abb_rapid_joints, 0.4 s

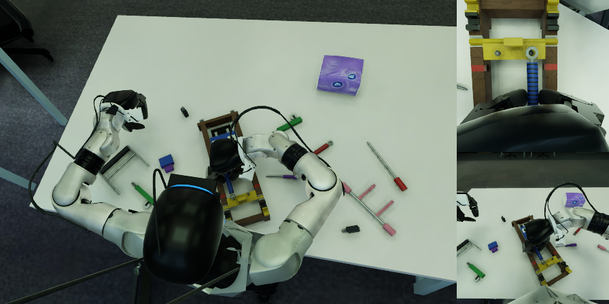R joints -76 -39 77 10 -9 -48 12, 221 24 68, -26 -5 -97, -43 90 7, 11, tips -27 78 126, -27 97 121, -56 44 53. L joints -52 91 -47 -6 -8 30 -26, 323 276 141, -1 -29 -96, 100 -2 0, 18, tips 22 69 121, 27 99 122, 53 40 49. Camera -98 -164 902, 42 21 -88, 20 -97 -14
T_ROB_R: MoveAbsJ [-76.4,-39.5,76.8,10.3,-9.2,-48.0,11.9], vmax, fine, tool0;
T_ROB_R: g_MoveTo 11.4;
T_ROB_R: Set_thumb [-27.0,78.0,125.9];
T_ROB_R: Set_index [-26.6,96.6,121.3];
T_ROB_R: Set_middle [-56.1,43.9,53.2];
T_ROB_L: MoveAbsJ [-52.5,90.8,-46.7,-6.3,-8.1,29.8,-26.4], vmax, fine, tool0;
T_ROB_L: g_MoveTo 18.3;
T_ROB_L: Set_thumb [22.3,69.3,121.4];
T_ROB_L: Set_index [27.0,98.7,122.5];
T_ROB_L: Set_middle [52.7,40.3,48.7];

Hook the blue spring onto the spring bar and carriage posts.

T_ROB_R: MoveAbsJ [-75.0,-38.9,77.0,10.7,-11.5,-47.7,10.7], vmax, fine, tool0;
T_ROB_R: g_MoveTo 0.0;
T_ROB_R: Set_index [-26.7,96.8,121.4];
T_ROB_L: g_MoveTo 23.7;
T_ROB_L: Set_thumb [22.1,70.1,121.2];
T_ROB_L: Set_index [26.8,98.0,122.3];
